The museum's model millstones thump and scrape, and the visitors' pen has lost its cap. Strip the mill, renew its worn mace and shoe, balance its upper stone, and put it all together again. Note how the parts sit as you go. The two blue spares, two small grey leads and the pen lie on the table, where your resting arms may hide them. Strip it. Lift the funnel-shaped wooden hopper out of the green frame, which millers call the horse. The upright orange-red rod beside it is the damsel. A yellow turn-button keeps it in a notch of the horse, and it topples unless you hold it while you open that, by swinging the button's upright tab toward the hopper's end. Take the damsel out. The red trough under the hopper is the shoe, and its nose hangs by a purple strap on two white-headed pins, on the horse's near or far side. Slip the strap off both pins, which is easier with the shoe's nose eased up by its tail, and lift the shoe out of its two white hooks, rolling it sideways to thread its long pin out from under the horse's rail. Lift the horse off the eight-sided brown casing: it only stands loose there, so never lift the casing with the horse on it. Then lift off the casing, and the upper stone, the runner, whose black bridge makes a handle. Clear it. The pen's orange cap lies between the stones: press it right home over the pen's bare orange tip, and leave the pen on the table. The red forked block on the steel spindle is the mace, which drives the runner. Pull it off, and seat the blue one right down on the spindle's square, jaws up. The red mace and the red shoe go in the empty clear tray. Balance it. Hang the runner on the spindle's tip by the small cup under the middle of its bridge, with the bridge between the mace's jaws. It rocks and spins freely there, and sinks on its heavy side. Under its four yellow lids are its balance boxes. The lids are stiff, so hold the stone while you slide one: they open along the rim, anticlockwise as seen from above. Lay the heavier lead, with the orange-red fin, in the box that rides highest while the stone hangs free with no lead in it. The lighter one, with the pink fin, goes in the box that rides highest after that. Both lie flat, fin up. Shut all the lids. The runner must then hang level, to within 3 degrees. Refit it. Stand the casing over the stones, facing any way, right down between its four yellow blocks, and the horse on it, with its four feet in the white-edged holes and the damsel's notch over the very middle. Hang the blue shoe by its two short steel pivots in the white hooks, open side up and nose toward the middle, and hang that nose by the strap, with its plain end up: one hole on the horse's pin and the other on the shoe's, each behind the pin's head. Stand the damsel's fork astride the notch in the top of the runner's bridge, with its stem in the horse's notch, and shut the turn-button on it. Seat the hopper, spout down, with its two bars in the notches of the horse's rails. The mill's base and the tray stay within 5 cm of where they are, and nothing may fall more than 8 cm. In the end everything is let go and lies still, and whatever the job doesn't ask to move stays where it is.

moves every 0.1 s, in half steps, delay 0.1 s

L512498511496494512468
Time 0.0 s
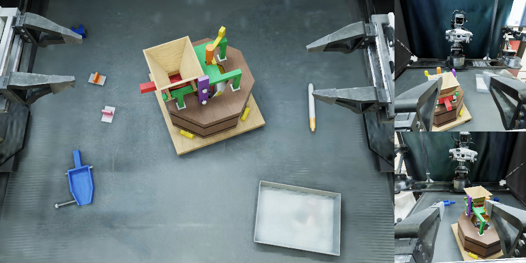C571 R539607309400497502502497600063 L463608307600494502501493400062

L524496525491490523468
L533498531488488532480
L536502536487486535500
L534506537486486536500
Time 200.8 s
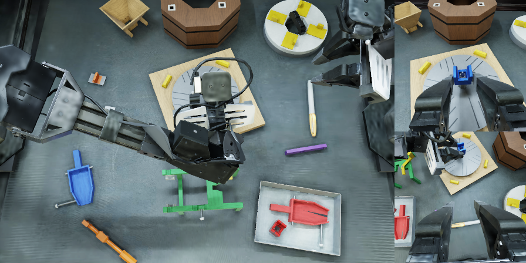C571 R548631321436575515519496598029 L507669332487545588599501514026

R495498503 L497514495
R493498504 L498512494
R496498505 L498514494
R495498503 L498514494
R493498504 L498514494
R495498503 L498512494
R496498505 L498514494
R495498503 L498514494
R493496504 L498514494
R496498505 L498514494
R495498503 L498514494
R493498504 L497512495
R494498506 L498514494
R495498503 L498514494
R495498503 L497512495
R493498504 L498514494
R495498503 L498514494
R495498503 L497514495
R493498504 L497514492
R495498503 L498514494
R495498503 L498514494
R495498503 L497514492
R495498503 L498514494
R495498503 L497512492
R503520522496514493500 L498512494498502504516
R512542543490526485500 L498514494498502504516
R514546543490526485500 L498512494499502503514
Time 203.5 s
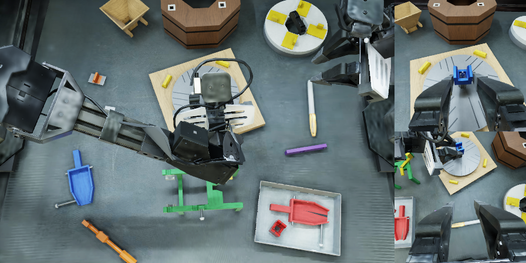C571 R548632323437576517522497597029 L507669331488545588599501514033

R514542553487530484500 L498506497
R511538560487534484500 L498506497
R512540572486540483500 L499504496
R512538572487538484500 L499504498
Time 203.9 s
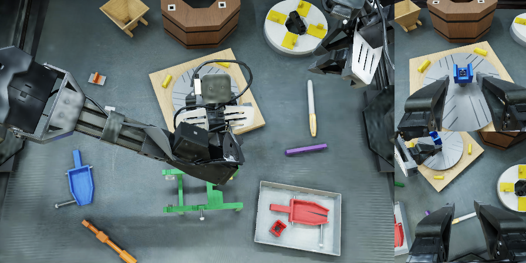C571 R551639332448582522540501592029 L507670331488545588599501513041

R510536570487536484500 L503486479
R510536570487538484500 L507470460500500500500
R510536570487538484500 L511460447
R512536572488538486500 L509460441
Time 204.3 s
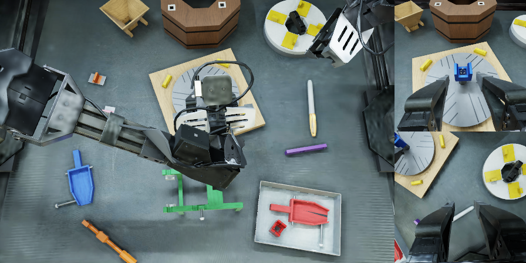C571 R554646344462589525560503580029 L507667328487545588599501515041

R512536572488538486500 L505476461
R513534573488538486500 L503488479
R512534572488536486500 L503496493
R513536570488536486500 L503498498
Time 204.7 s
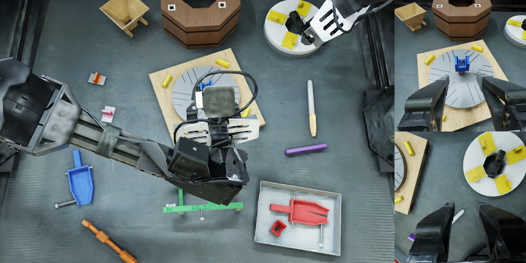C571 R556653355476594525577502564029 L508663322488545588599500514041

R508522548493524490500
R507518543494522492500
R506518542494522492500
R508518545494522492500
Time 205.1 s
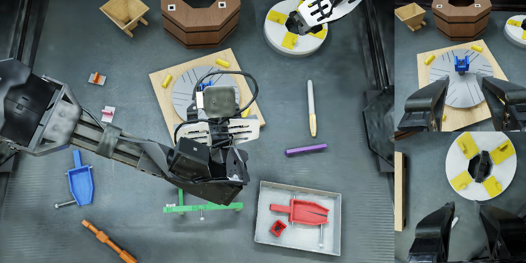C571 R558658363487596523586500551029 L508664322488545588599501514041

R508512533496516493500
R507508529497512495500
R505508526497512495500
R505506526497512495500
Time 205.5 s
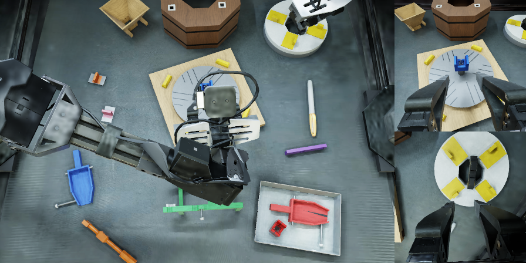C571 R559661368493598520590498543029 L508664322488546588599501514041

R505504526498510497500
R506504523499510496500
R504506521499510496500
R503504522499510498500
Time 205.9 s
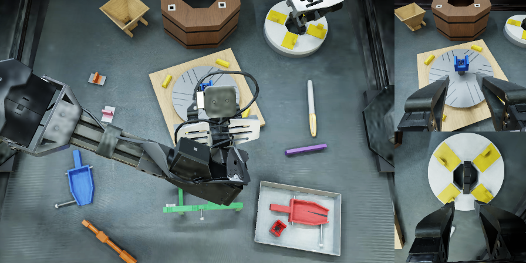C571 R560662371497598519592496538029 L508664322488545588599501514041

R505504518499508498500
R504498514
R501496509
R502496506
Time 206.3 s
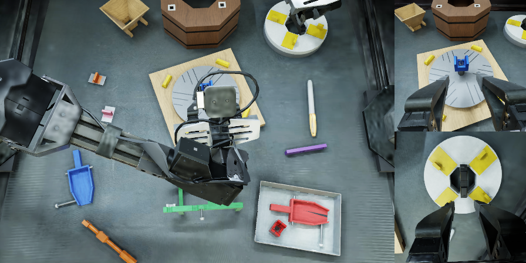C571 R560663373499598518594495535029 L508663322488545588599501514041

R502496506
R500496507
R500494507
R500494507
R500496507
R502496506
R500496507
R500496507
R503494508
R500494507
R500494507
R500496507
R502496506
R500494507
R502496506
R502496506
R500494507
R500496507
R500494507
R502496506
R502496506
R502496506
R504518509 L488494503489508509464
R508542512502502499500 L474488508480514521464
R508552512 L467480508473520525478
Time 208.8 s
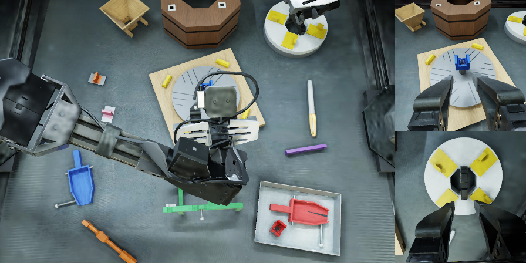C571 R560665374498598518594495535029 L507665322488547587599506510018

R508548509 L465474509472522523500
R508528504 L467476508473524521500
R508514502 L467478508472524519500
R509508499499502498470 L466480506472524519500
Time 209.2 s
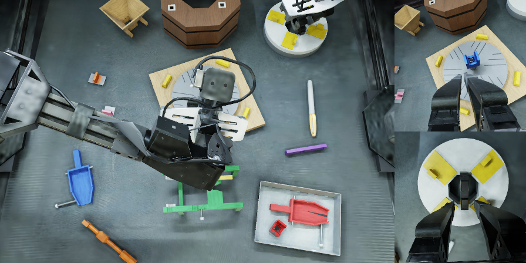C571 R560671375499598519594494535029 L501662321492559580597522493002

R509506499499502498470 L464480507471526517500
R510502501500502500483 L464478507471528514500
R509504499500502500489 L463480506473528513500
R507502500500502500489 L463482506472528512500
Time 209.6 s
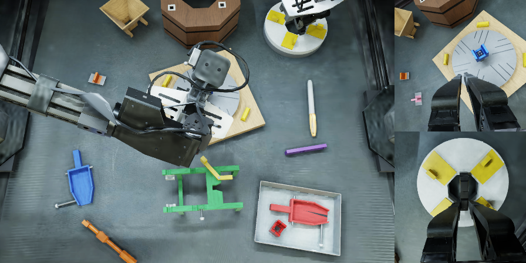C571 R560672375499598519594494535011 L495660320498571570591530472002

R509504499499502498489 L461482507472530509500
R507502500 L460482505473530506500
R507502500 L460482505473530506500
R504474502500502500490 L464486504475528502500
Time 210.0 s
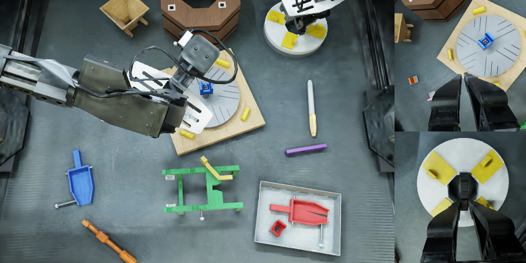C571 R560672375499598519594494535011 L488656319506582558581530449002

R500444507503502501490 L469488504478526500500
R494420509505500504490 L471490503482522498500
R481406503507502507490 L472490502483522497500
R473406492506504506490 L472492502485522496500
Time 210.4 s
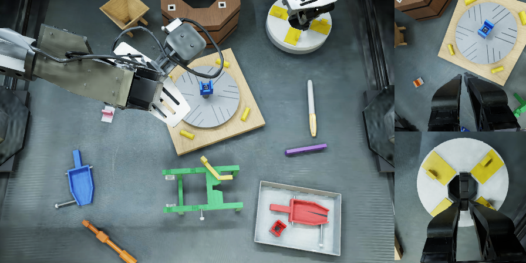C571 R560665375500598518594494534011 L483653318514588546570524433002

R467406483505502504490 L473492503485522496500
R471428486505500504490 L479496502491514497500
R464436478505502504490 L478498503489514495500
R456440469505506504490 L477496501489518495500
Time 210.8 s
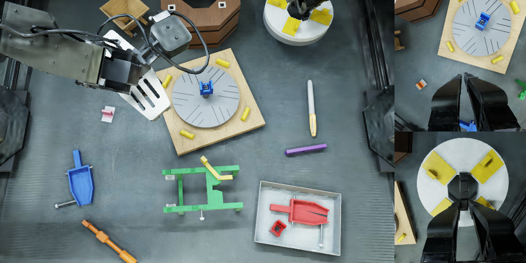C571 R556654372500598518595494531011 L479650318522590537561517423002

R445434460503504505490 L472494502488522493500
R457448471503502505490 L481498503491514494500
R455460468505502504490 L481498503492514491500
R446468462505506504490 L477498501493516490500
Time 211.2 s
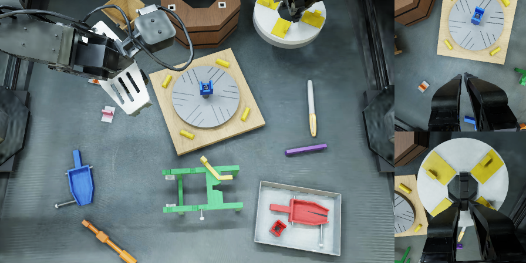C571 R548647365501598518596494528011 L475648317529591530552511415002

R435474449503506505490 L474494501492520488500
R448482462 L481498501494514492500
R450484464502502503490 L481498501495514489500
R445486460504506502490 L477498501497516488500
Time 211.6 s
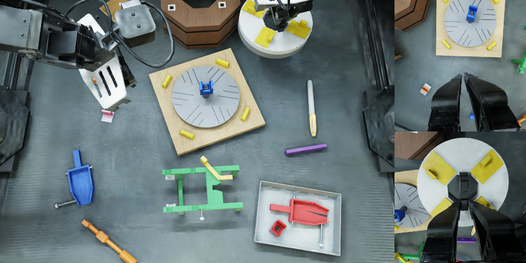C571 R540645358500598518597495524011 L471646317538589524543506410002

R433488451504506502490 L475494502494518484500
R449488459 L482500502495512489500
R448488462502502503490 L481502503497512488500
R445486460502506503490 L478500500500514486500
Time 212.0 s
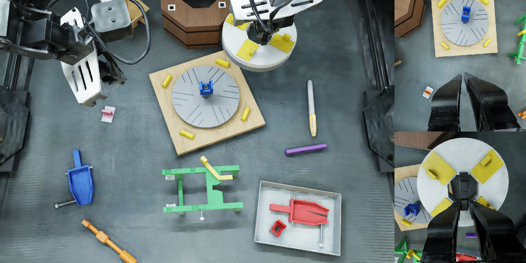C571 R531645350501598519598495521011 L467643317548586518533502406002

R435486452502508503490 L475498502501516483500
R450486461 L484500501499510488500
R450484461502502503490 L485502503501508487500
R445484460502506503490 L481500501503512483500
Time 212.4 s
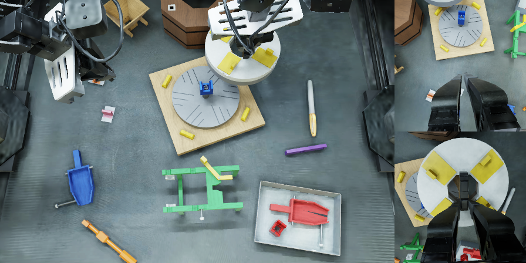C571 R522645342502598518598495517011 L463641318558580515524501403002

R436484451502508503490 L479496502504514481500
R448484458 L485502503501508487500
R449488459503502505490 L494506502
R448492462503504505490 L500512500
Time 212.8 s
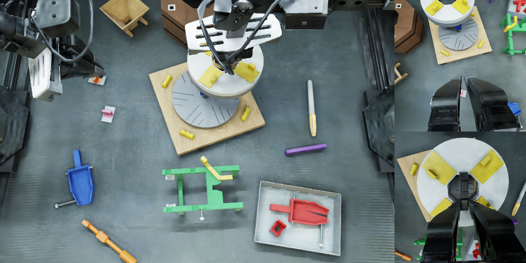C571 R513645334503598518599494513011 L460638318567573513517502401002

R447494461503506505490 L503516501
R458490466503504505490 L503514501
R476502482 L506514501
R488510496502500503490 L504514502
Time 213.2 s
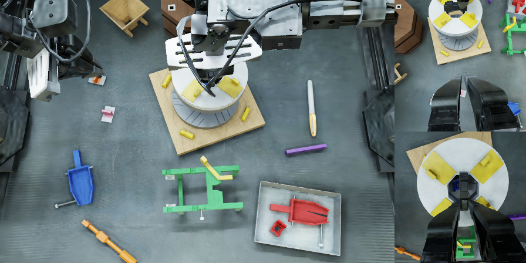C571 R505647328504598518599495509011 L459638318567573513517502401002

R494514502 L504514502
R499514503 L503514501
R501512502500500500490 L504514502
R502508503 L504514502
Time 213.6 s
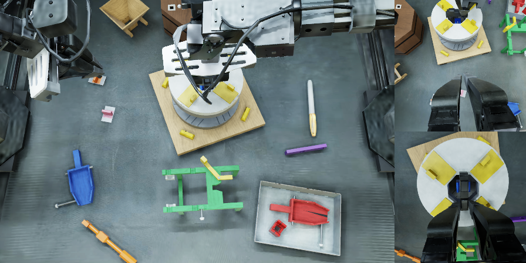C571 R504651327503598518599495509011 L459638318567573513517502401002

R504508502 L504514502
R504508502 L503514501
R504508502 L503516501
R502502503 L506514501
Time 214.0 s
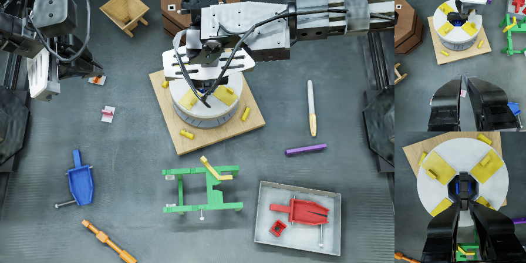C571 R504654327504598518599494509011 L459638318567573513517502401002

R502496503 L504514499
R502492503 L504514502
R504490502 L503516501
R502490503 L503516501
